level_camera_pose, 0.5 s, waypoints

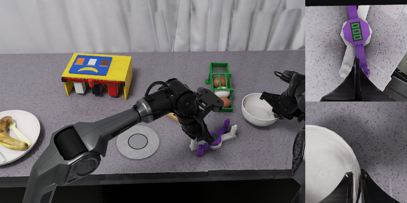R 405 658 634, 11 90 43, 84 15 -52, 9. L 135 644 532, 34 91 23, 57 0 -82, 0. Camera 726, 0 69 72, 100 0 0
R601664408511590543584515448009 L534661383534591523557500418000

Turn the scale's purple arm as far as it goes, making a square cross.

R601665408511590543584515448000 L534669383534591522555499417000
